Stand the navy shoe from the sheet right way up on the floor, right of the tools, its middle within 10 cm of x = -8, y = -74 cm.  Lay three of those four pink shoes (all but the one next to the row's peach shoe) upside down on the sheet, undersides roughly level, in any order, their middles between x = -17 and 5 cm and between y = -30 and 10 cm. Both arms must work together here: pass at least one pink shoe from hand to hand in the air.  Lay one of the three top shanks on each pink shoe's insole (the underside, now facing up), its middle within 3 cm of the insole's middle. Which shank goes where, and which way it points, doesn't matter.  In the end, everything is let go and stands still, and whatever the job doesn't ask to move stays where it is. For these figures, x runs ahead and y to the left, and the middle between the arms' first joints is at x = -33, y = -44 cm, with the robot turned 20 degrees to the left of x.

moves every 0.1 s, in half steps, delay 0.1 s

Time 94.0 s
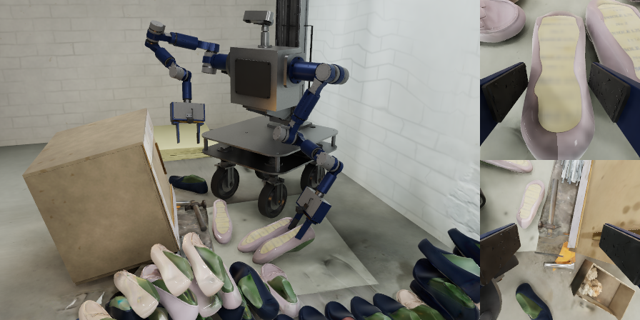C519 R441642711504590456408486463086e393533786 L554710622450585486473499596066e558631693

L512522505
L511518503502500496490
L508514503
L507512502500500497490
L507510502
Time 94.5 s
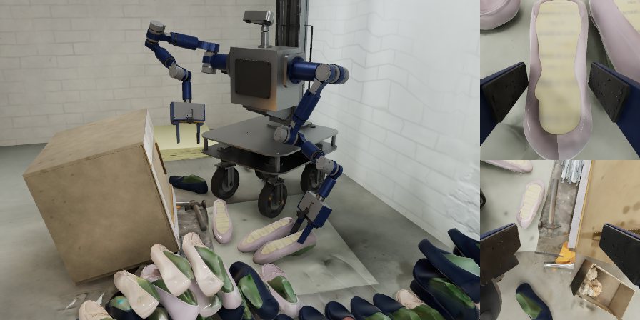C519 R441642711504590456408486463086e393533786 L556714622453587487473499596066e559631694

L507510502502500496490
L506510500
L507508499
L500500500
L500500500
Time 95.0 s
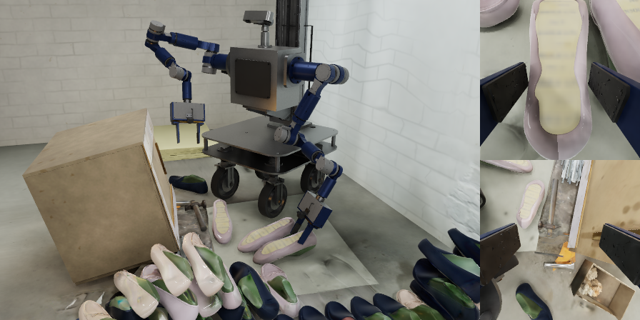C519 R441642711504590456408486463086e393533786 L556715622453587488473499596066e560631693

L506492503
L505484506
L500480503
L499490501
L497496500
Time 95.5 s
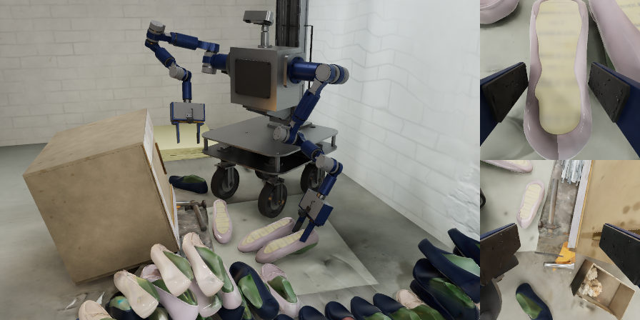C519 R441642711504590456408486463086e393533786 L558713624455588488473500596066e559631694

hold
hold
hold
L500502500501500501521
L500500500501500501521
L500500500500500500513
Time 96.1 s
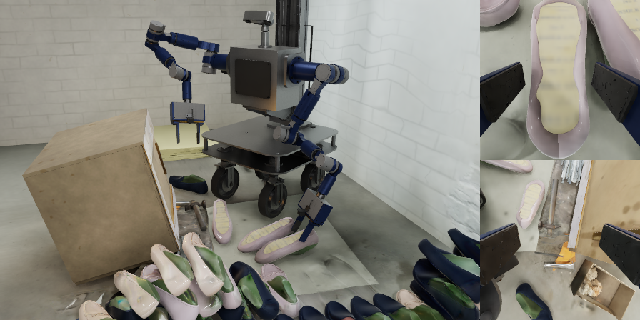C519 R441642711504590456408486463086e393533786 L557712624454588488472499596079e558631694

hold
hold
hold
L487464501500496500500
L476426500499494501500
L457418503498490504500
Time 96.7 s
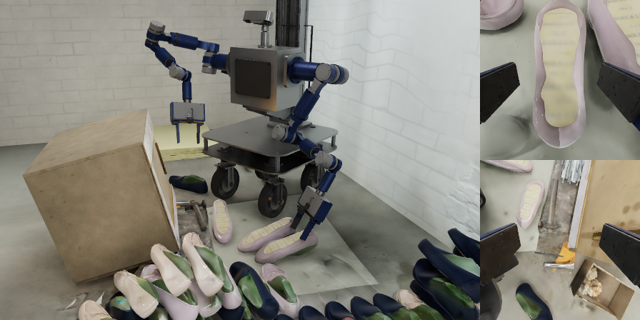C519 R441642711504590456408486463086e393533786 L556707623455588486471500596086e556629695

L447422504498486504500
L464456502499492501500
L489488499
hold
hold
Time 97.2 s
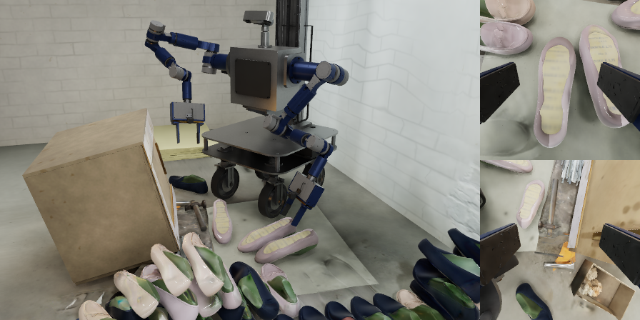C519 R441642711504590456408486463086e393533786 L547694623453587482465501594086e547622698

hold
L499500501e501500499
L494500497e501502499
L488500492501498501500e502502496
L482500489504498502500e502502493
L475498487506498503500e503504492
L470498481503496503500e502504493
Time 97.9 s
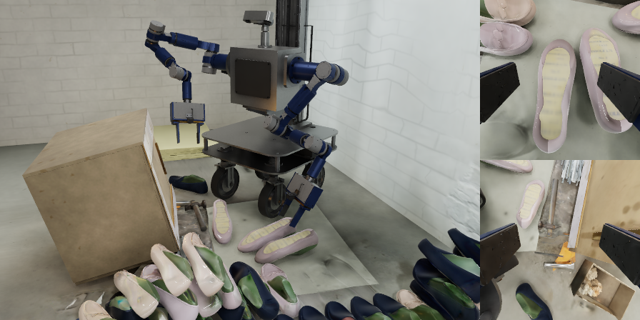C519 R441642711504590456408486463086e393533786 L545694622453587483464498593086e547623697

L463498480503496503500e502502493
L459498481506496503500e503504492
L454496479507494502500e503504489
L450496478507494502500e505504488
L445496477507494502500e505504488
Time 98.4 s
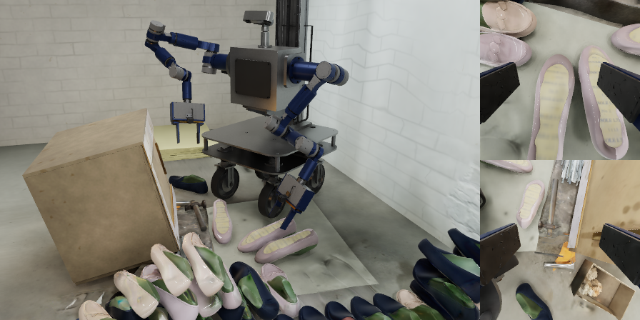C519 R441642711504590456408486463086e393533786 L533694616451586486459491591086e548624695

L443494479507494502500e504504486
L436492480507494502500e505504485
L433494482508494500500e505504485
L433494485507494499500e504504483
L431492487506492497500e505504485
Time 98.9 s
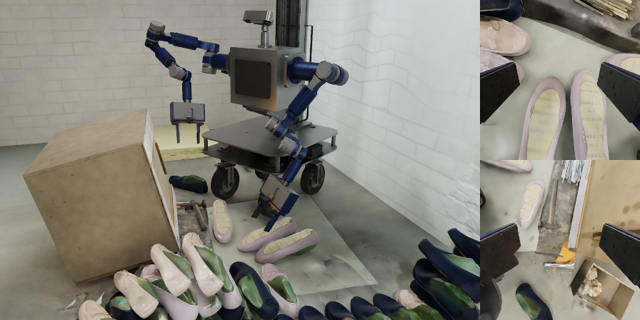C519 R441642711504590456408486463086e393533786 L515692611451587489453484587086e549625691

L430492491507492496500e504504483
L431494495507492496500e504504480
L431494498506492495500e505504482
L430496503505492493500e504504483
L433496506503490494500e504502483
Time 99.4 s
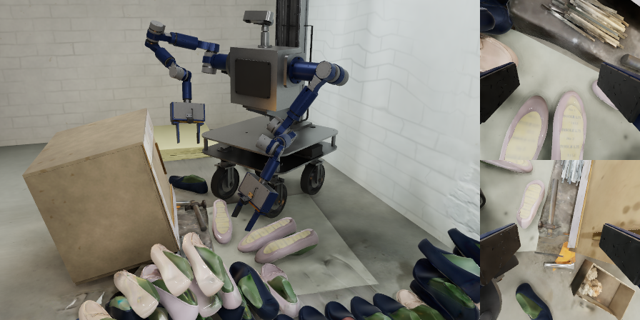C519 R441642711504590456408486463086e393533786 L496690611456589491444481581086e550626686

L436498509502490493500e502502485
L437502514500490492500e502502482
L441502515499490493500e502502482
L445504517499490493500e502500482
L451508520496488493500e501500483
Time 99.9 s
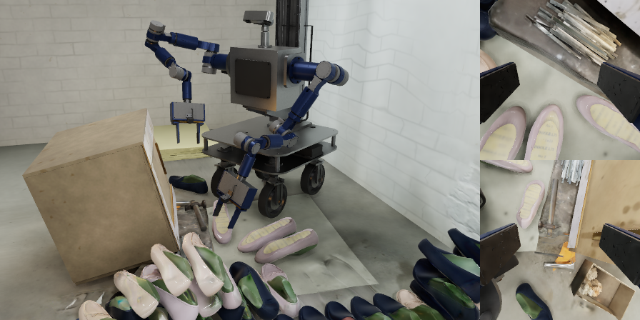C519 R441642711504590456408486463086e393533786 L481691614462592489435483574086e551627682

L452510522493488493500e502500485
L456512523493488493500e501500483
L462514524493488493500e500498482
L466516522492488494500e501498483
L471516521489488497500e501500486
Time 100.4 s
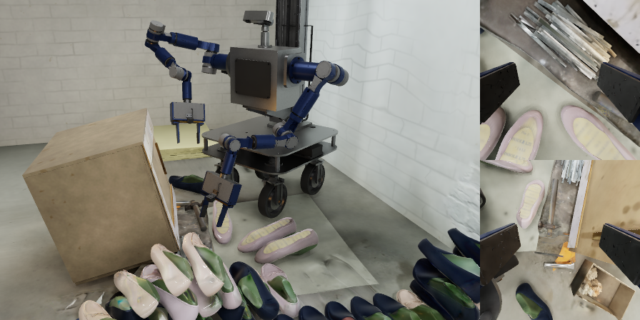C519 R441642711504590456408486463086e393533786 L470694620471593480426491566086e551626677

L476518521489488497500e502500487
L479520522489490497500e501498486
L484520518487490498500e501500489
L488522516487490501500e502500490
L489522515487490501500e502500490
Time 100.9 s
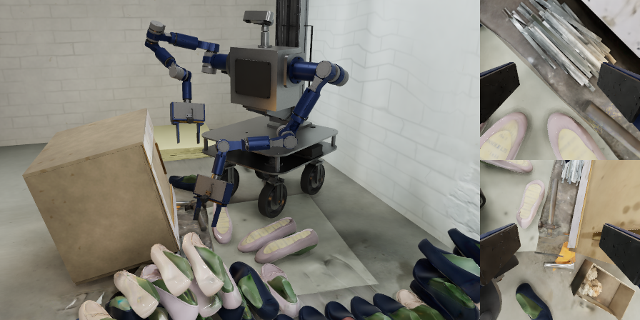C519 R441642711504590456408486463086e393533786 L464699626476591467418499557086e551626674

L492522512487492501500e502498490
L494520511487494504500e503500492
L497520508488494505500e503502492
L501520507488494505500e502500493
L500518506488494505500e499498493
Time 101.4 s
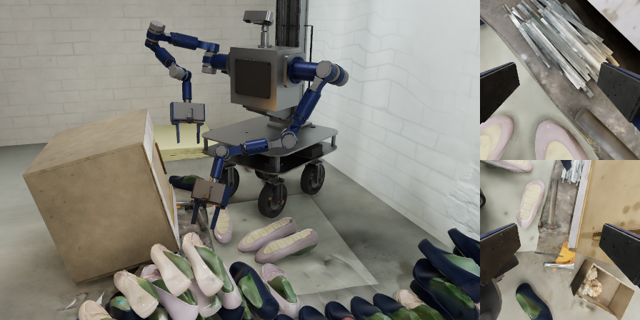C519 R441642711504590456408486463086e393533786 L462704628476586455414502550086e551626671

L500516503490494504500e497496494
L501514501490496504500e497498494
L501514501491498505500e500500494
L501512501493498504500e502500496
L501510501493498504500e500500497
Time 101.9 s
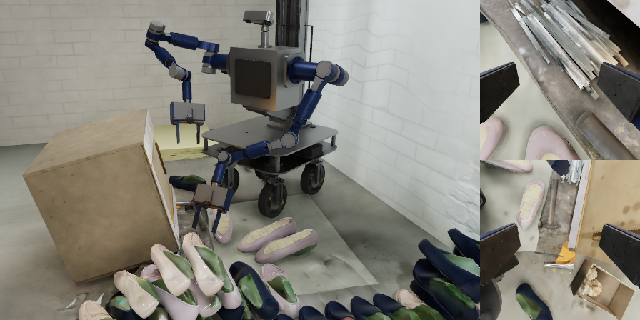C519 R441642711504590456408486463086e393533786 L463709629475581447411503546086e551626670

L501508499494498505500e502500496
L501508499496498504500e502500496
L503508500e501500499
L500504500497500503500e501500499
Le501500499
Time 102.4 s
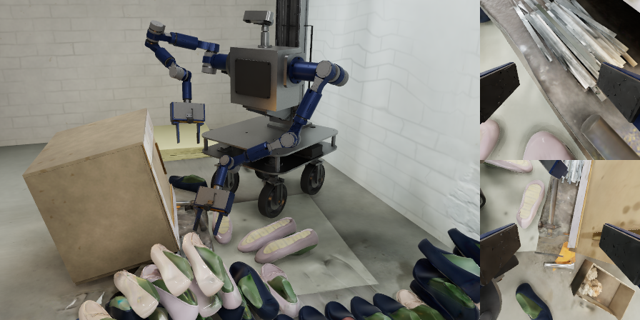C519 R441642711504590456408486463086e393533786 L463711629473577443410502544086e551625669

Le500500500
hold
hold
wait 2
L501504499500500500460
L502506496500500500460
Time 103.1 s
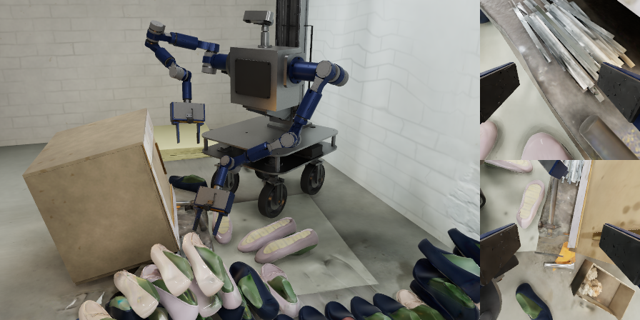C519 R441642711504590456408486463086e393533786 L463711629473577442410501544075e551625669

L502508496500500500460
L501510499500500500469e503510524
L500508500500500500486e503512530
L500506500
L500506500
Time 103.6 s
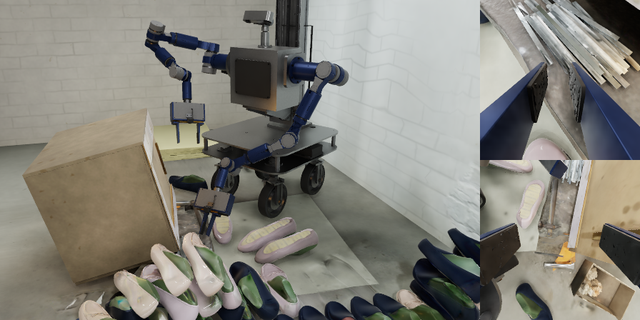C519 R441642711504590456408486463086e393533786 L463713627473576441410501544022e551626672

L500506500
L500510500
L500510500
L500508500
L500506500
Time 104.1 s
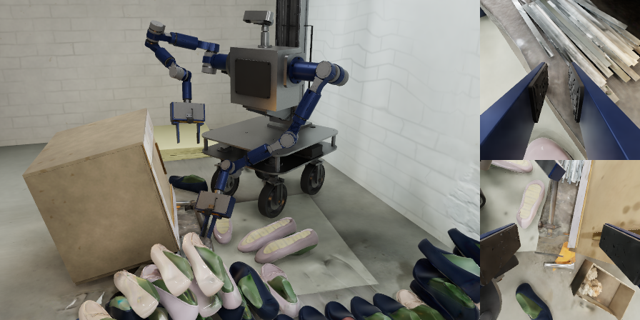C519 R441642711504590456408486463086e393533786 L464716628473577442410502544021e550626673

L500506500
L500508500e497500511
L499506501
L497504503
hold
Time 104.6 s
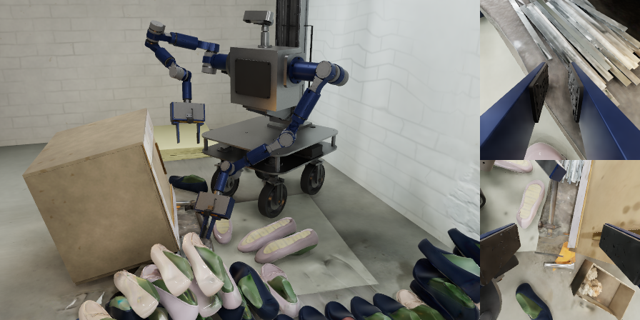C519 R441642711504590456408486463086e393533786 L463716627472576441410502544020e549625674

hold
hold
hold
Re500500500 Le500498494
L500486500
L500470500
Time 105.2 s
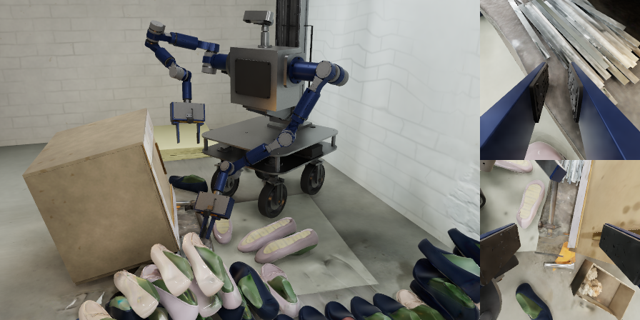C519 R441642711504590456408486463086e393533786 L463716628472576442410501544020e549625674

L503480500
L503496500
hold
hold
hold
L494498497500500500540
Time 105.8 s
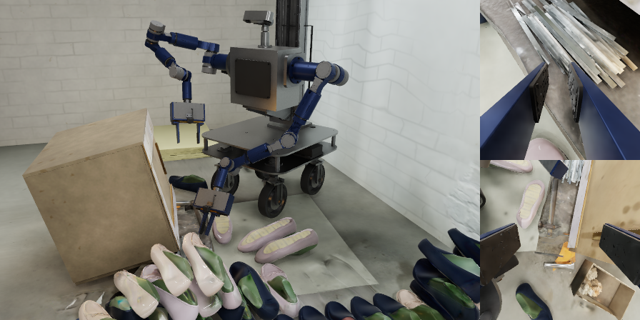C519 R441642711504590456408486463086e393533786 L462712628472576442410500544020e551626673

L489494491500498500540
L490496492500498500540
L489494494500498500524
L492496494500498500507e488494514
L494498497e494498514
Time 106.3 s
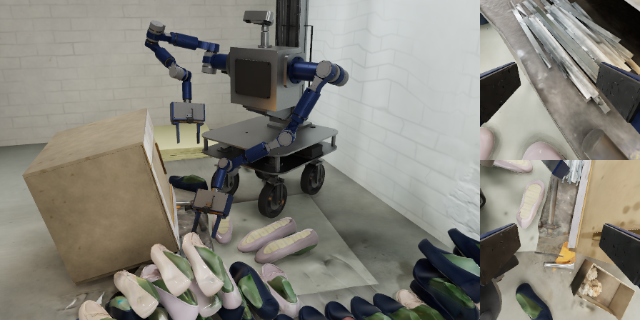C519 R441642711504590456408486463086e393533786 L462712626474576441410502543083e548624673

L497502500
L500506500
L500506500
L499506501
hold
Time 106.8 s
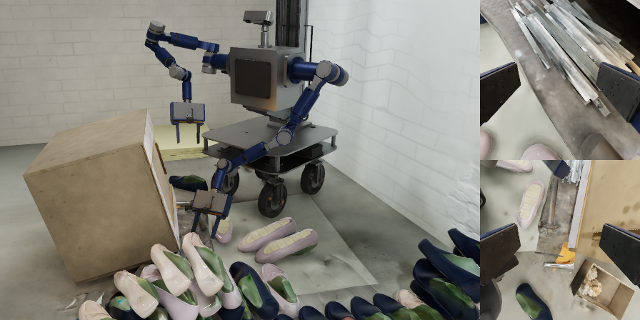C519 R441642711504590456408486463086e393533786 L461714626474577441410502543083e547624675

hold
hold
hold
L500502500
L501506499
hold
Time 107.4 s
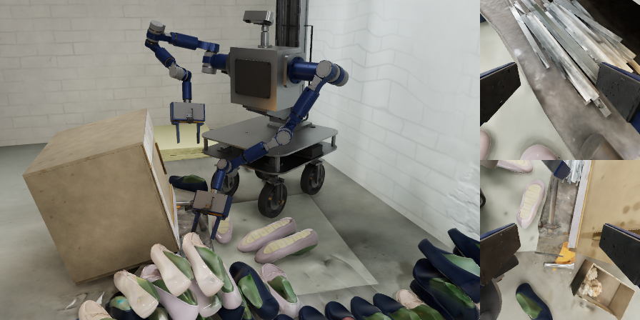C519 R441642711504590456408486463086e393533786 L461714626474577441409502542083e546623675

hold
hold
hold
L499500501500500500460
L500500500500500500460
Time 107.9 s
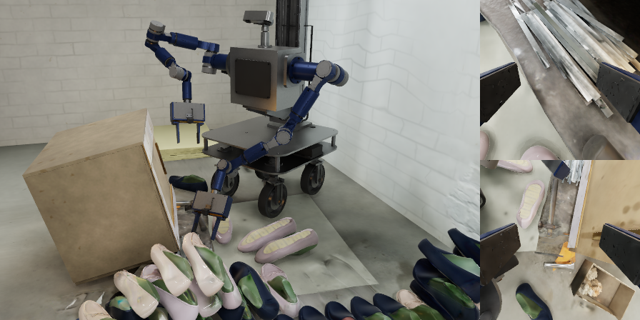C519 R441642711504590456408486463086e393533786 L462715626474577441409502542072e546623675

L500500500500500500460
L500500500500500500469
L500500500500500500485
L500500500500500500495
hold
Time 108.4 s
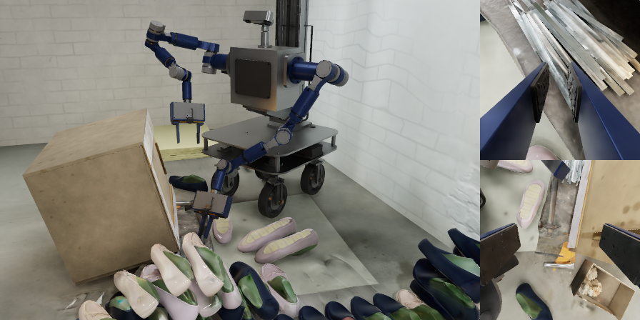C519 R441642711504590456408486463086e393533786 L461715626474577441409502542019e546623675

hold
hold
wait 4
L500488500500500500536
L500476500500500500536
L500484500500500500515
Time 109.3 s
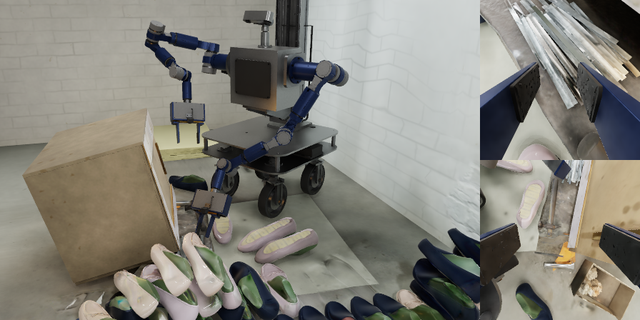C519 R441642711504590456408486463086e393533786 L460712626473576441409501542046e546623675

L501498499
hold
hold
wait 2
L510502508506492497500
L516504512510486496500
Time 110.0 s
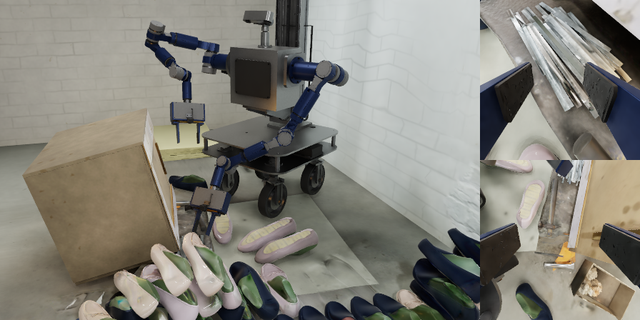C519 R441642711504590456408486463086e393533786 L461711626474577441409501541054e547624675

L509502510509490498500
L507502507506492497500
L510502508506492497500
L508502509507492499500
L508502506506492497500
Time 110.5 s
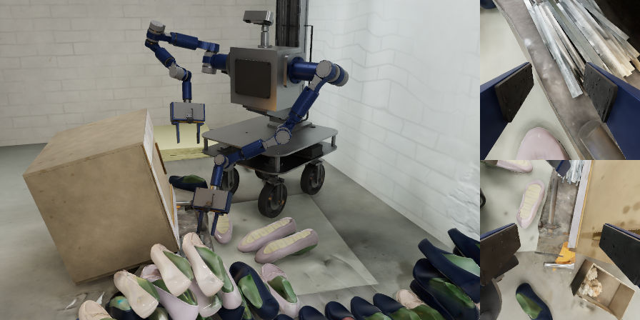C519 R441642711504590456408486463086e393533786 L465713628482582445406501533054e545622676

L503500503
L500502503
L500506500
L500508500
L499506501
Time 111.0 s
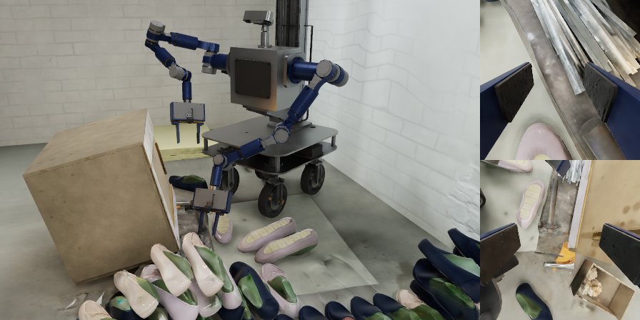C519 R441642711504590456408486463086e393533786 L466714629484583446405502531054e544621677

hold
hold
hold
hold
L499504499
L499508499
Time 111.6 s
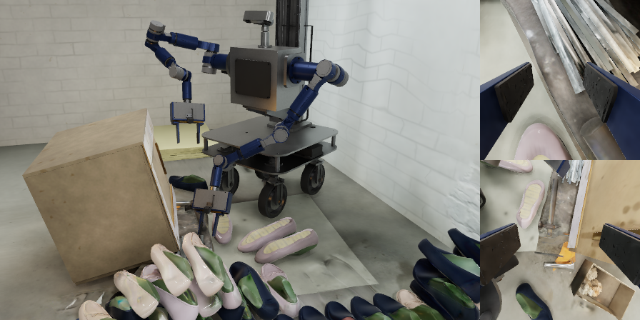C519 R441642711504590456408486463086e393533786 L465714629485583446405502531054e543621677

L497508500
L497504500
hold
hold
hold
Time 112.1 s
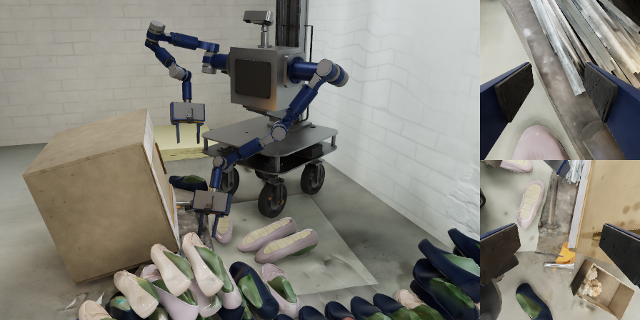C519 R441642711504590456408486463086e393533786 L465715629484583446405502531054e541619677

hold
L500500500500500500482
L500500500500500500482
L500500500500500500493
hold
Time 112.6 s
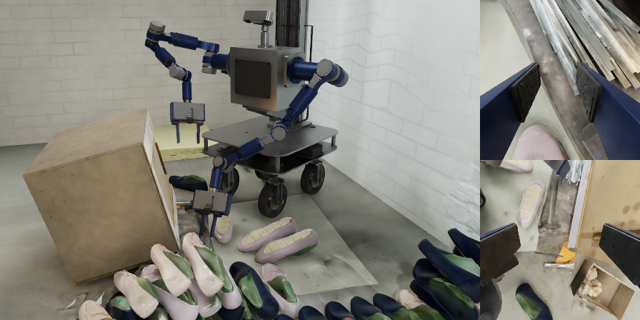C519 R441642711504590456408486463086e393533786 L465715629484583446405502531037e541619677

hold
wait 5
L500500500500500500515
L500500500500500500515
L500500500500500500505
hold
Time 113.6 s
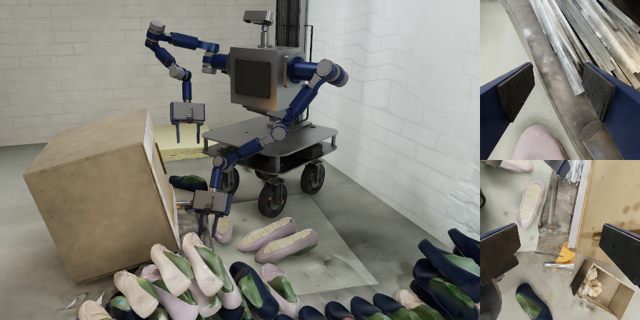C519 R441642711504590456408486463086e393533786 L465715629484583446405502531051e541619677

hold
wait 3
L500504500
L500506500
hold
hold
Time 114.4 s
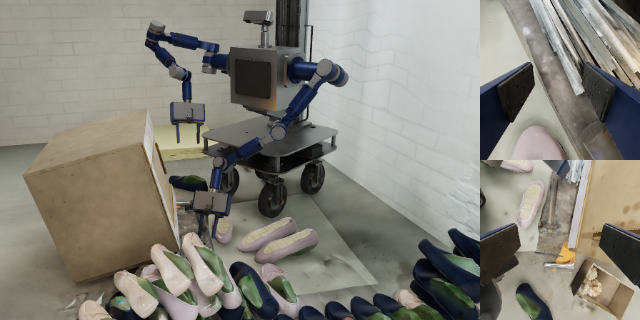C519 R441642711504590456408486463086e393533786 L465716629484583446405502531051e541618677

hold
hold
L500500500500500500467
L500500500500500500467
L500500500500500500487
